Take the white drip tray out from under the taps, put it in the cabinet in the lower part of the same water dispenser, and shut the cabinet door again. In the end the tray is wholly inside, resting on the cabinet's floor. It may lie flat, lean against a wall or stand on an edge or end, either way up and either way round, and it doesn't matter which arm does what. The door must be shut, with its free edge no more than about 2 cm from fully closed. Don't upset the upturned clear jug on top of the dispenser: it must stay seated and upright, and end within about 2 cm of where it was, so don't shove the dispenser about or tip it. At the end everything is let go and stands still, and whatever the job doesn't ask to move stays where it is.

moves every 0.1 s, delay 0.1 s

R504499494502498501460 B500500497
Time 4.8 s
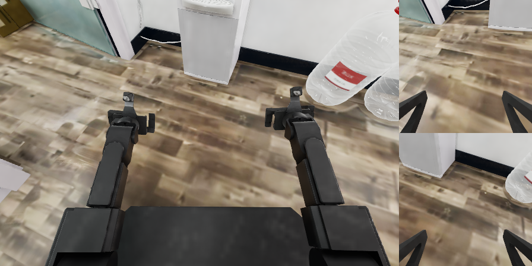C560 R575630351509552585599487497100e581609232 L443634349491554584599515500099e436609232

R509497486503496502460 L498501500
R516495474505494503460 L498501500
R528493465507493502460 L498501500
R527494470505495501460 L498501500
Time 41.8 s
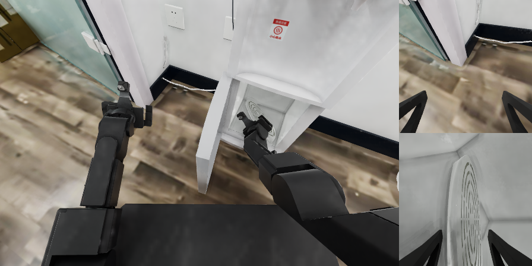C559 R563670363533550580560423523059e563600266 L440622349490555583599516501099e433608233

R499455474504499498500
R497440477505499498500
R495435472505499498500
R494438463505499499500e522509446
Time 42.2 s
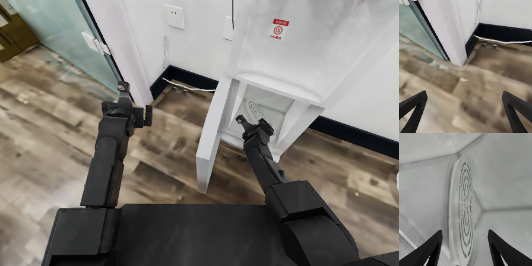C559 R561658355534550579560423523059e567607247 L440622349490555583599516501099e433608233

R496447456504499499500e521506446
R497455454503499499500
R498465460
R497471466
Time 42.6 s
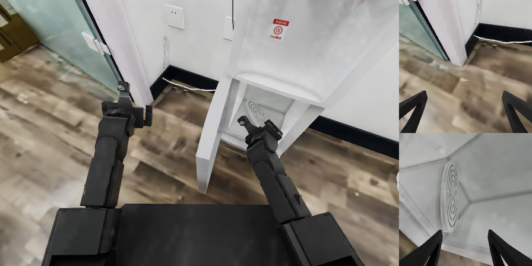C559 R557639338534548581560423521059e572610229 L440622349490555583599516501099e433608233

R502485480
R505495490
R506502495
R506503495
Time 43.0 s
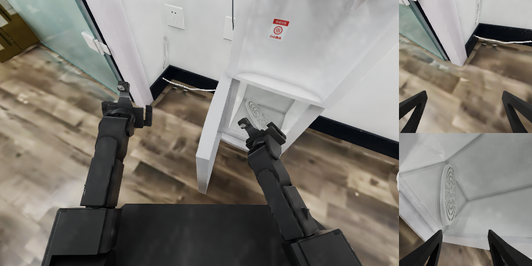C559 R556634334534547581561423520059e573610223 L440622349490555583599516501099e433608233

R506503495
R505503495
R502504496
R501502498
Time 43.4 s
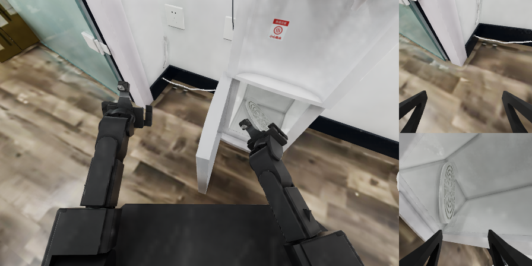C559 R558634333534547581559422520059e573610223 L440622349490555583599516501099e433608233

hold
hold
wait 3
R505497493 L505500499500503499460
R511493487 L510499498501507498460
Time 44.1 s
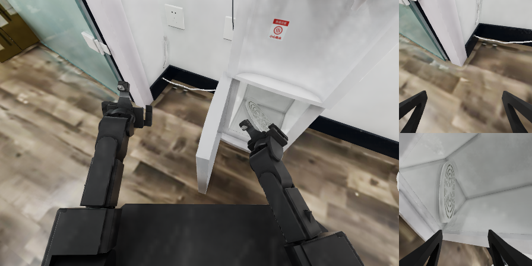C559 R558634332534547581559422521059e575609221 L441622349493555583599514499085e432607233

R518488479 L514497496502510498460
R521484476 L516498493501511498460
R523481477502500501500 L517500492501511498460
R525482479502497501540 L519502491501512498467
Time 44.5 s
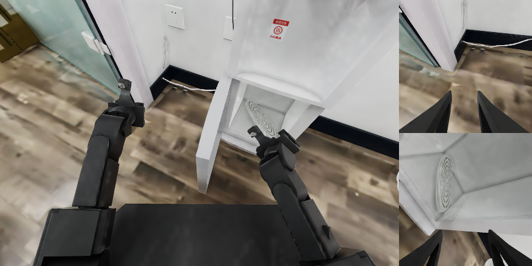C559 R565629323534547581558421521059e582606212 L447618349507552585598511485014e429606233

R527484479501495500540 L519504490500512498486
R531483479501495499526 L519502491500512498500
R520488487501497500507 L513503493500508499500
R521490489501494500500 L514503493500508499500
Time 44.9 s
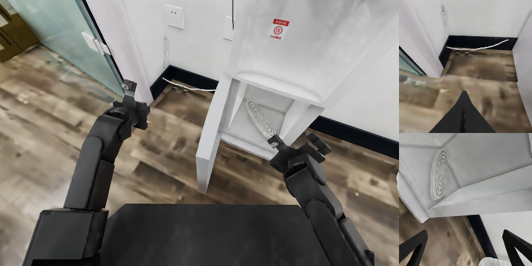C559 R575624315529547583555421525099e594600203 L453617347521550584595508471000e425605232

R524491488501489502500 L520503491500512498500
R537490483501489498500 L520502492501513498500
R539490483500489497500 L518501493501513498500
R532491484500488500500 L521502492500513497500
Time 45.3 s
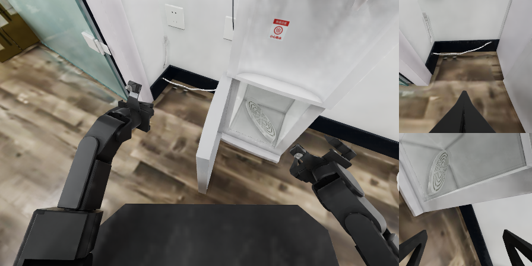C559 R583622310515547587553422533099e607591197 L460615345536547581590505457000e422604232

R532491486500489499500 L519502494500512498500
R532493487500491498500 L522500495501514497500
R529493488500490499500 L525501494501517496500
R521499491499495500500 L526502493501518497500
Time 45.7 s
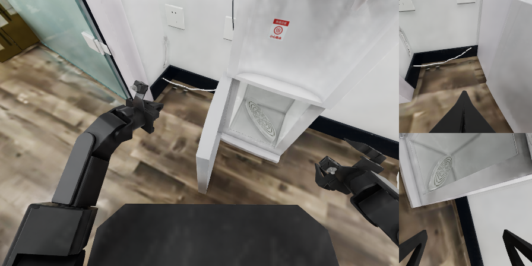C559 R593617303496546589545421542099e620576191 L472611342558540571577502436000e417602236

R515502497 L526503493500518497500
R506504501 L526503493500518496500
R505505501 L526503494500518497500
R505505501 L526504494500518497500
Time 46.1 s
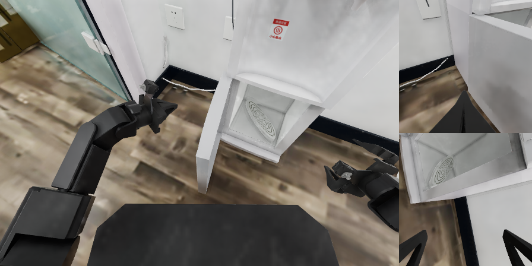C559 R596616302496546588542421544099e624571190 L483608338578534553556501417000e415598244

R505505501 L526503494501518496500
R504504501 L528503493500517496500
R502503501 L530504493499517497500
R501502501 L534504491499511498500
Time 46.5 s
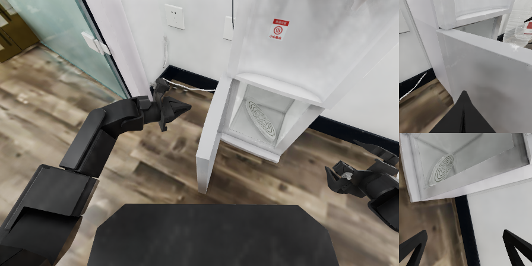C559 R597617302497547588543421544099e624571190 L494605334591528532532502405000e415596253

L535506491499505498500
L538506485499502498500
L537510483498499500500
L539508482499497500500
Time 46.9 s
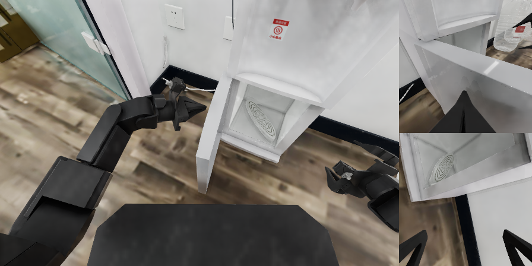C559 R597617302497547588544421544099e624571190 L506605333592526530531500405000e422598256

L542505482499496500500
L545503484499496499500
L545502487500495499500
L543503493500495499500
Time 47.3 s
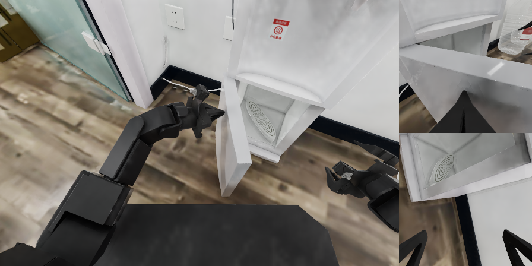C559 R597617302497547588544421544099e624571190 L520606330588527538540500408000e433603252

L541503496499496499500
L537504500499496500500
L535506503499496500500
L531507504498496499500
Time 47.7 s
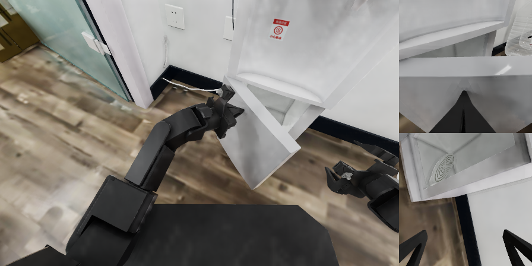C559 R597617302497547588544421544099e624571190 L533604332586525545546502411000e444606251

L528508506498496500500
L524510507498497501500e515499510
L522508508499498501500e510497514
L518508509499498502500
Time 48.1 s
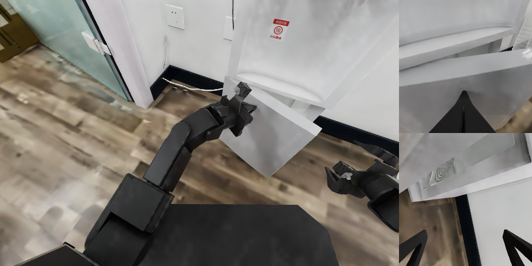C559 R597617302497547588544421544099e624571190 L540604334583525549551500414000e451606253

L517508508
L516508507499498501500
L513508507
L511507505499499501500e500496512
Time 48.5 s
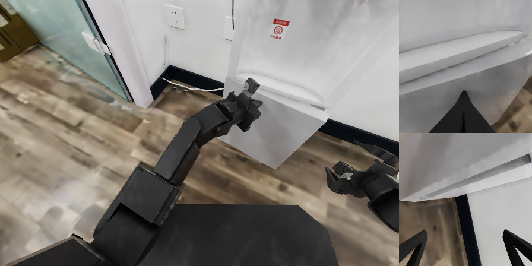C559 R597617302497547588544421544099e624571190 L545604339582525552554500416000e455605257

L510507505499498501500e498495514
L510507503
L505511504
L504511504
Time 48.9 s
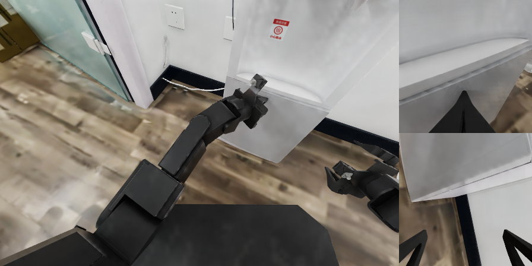C559 R597617302497547588544421544099e624571190 L549604341581525554555500417000e455603261

L506508504499499501500
L505507502e498498507
L503508502e497498507
L496507498
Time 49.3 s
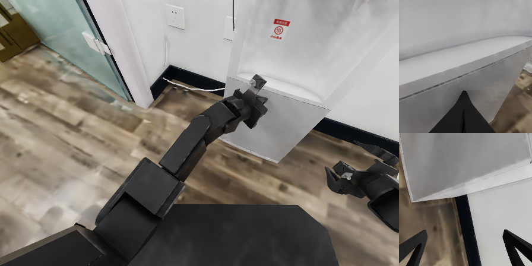C559 R597617302497547588544421544099e624571190 L549604341580524554556500417000e454603262

L490506494
L482501486499500501540
L474500479499500500540
L472498478500500500540
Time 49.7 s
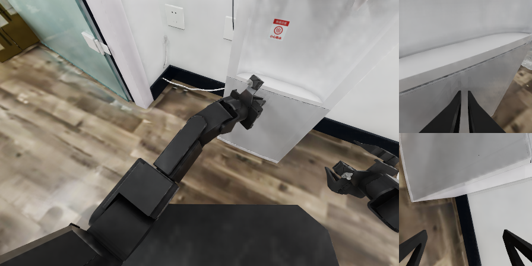C559 R598617302497547588544421544099e624571190 L543604338580526554556500417029e449603260

L475497480500500500540e474505482
L480494484500500499540e479503487
L484498486501500500540
L492502488500500500527
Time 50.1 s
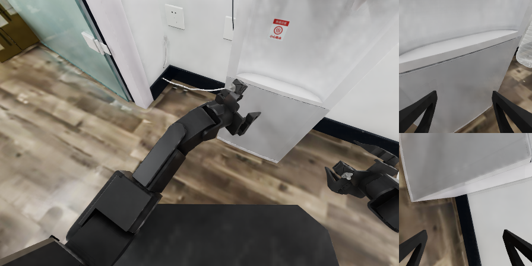C559 R598617302497547588544421544099e624571190 L534601333580526554556501417086e441605255

L493503490499500500513
L492502492
L491503492
L493504492
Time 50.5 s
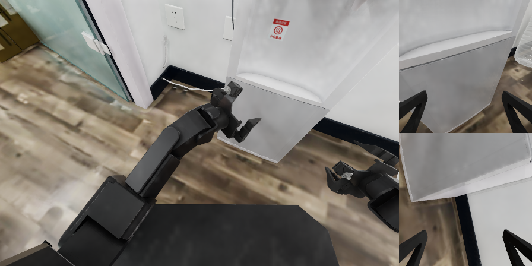C559 R598617302497547588544421544099e624571190 L531600331580526554556501417099e438605252

L494503492
L494503493
L493504493
L495505494
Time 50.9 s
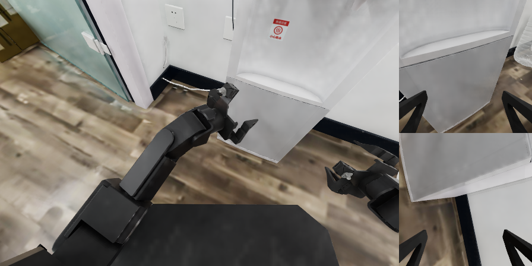C559 R598617302497547588544421544099e624571190 L529599329580526554556501417099e437605251

L498505495
L500505496
L500505497
L500506497
L500506497
L500505497
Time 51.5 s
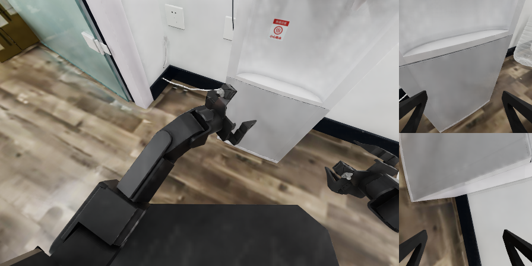C559 R598617302497547588544421544099e624571190 L529600328580526554556500417099e436605250

L500503499
L500502500
hold
hold
